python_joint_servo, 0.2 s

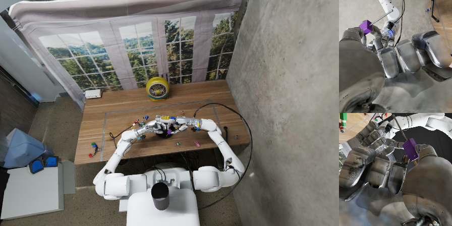R joints -47 -52 -20 -99 34 43 51, 375 -66 325, -49 78 -39, -75 -60 -26, 20, tips -35 -151 236, -34 -179 237, -11 -149 138, 8 -150 135, 27 -154 126. L joints 47 36 29 -94 -42 -19 -49, 395 -24 300, -64 -75 16, 74 -66 -16, 26, tips -53 149 232, -51 183 232, -27 152 133, -6 155 129, 17 164 122. Camera -182 -35 1406, 55 -3 -84, -7 -100 -1
right.servo_j([-0.812, -0.910, -0.345, -1.730, 0.593, 0.748, 0.897])
right.gripper.move(0.020)
right.move_thumb(-0.035, -0.151, 0.236)
right.move_index(-0.034, -0.179, 0.237)
right.move_middle(-0.011, -0.149, 0.138)
right.move_ring(0.008, -0.150, 0.135)
right.move_little(0.027, -0.154, 0.126)
left.servo_j([0.815, 0.625, 0.501, -1.632, -0.738, -0.330, -0.856])
left.gripper.move(0.026)
left.move_thumb(-0.053, 0.149, 0.232)
left.move_index(-0.051, 0.183, 0.232)
left.move_middle(-0.027, 0.152, 0.133)
left.move_ring(-0.006, 0.155, 0.129)
left.move_little(0.017, 0.164, 0.122)

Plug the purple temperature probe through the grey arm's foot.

right.servo_j([-0.816, -0.910, -0.352, -1.732, 0.593, 0.744, 0.895])
right.gripper.move(0.000)
left.gripper.move(0.028)
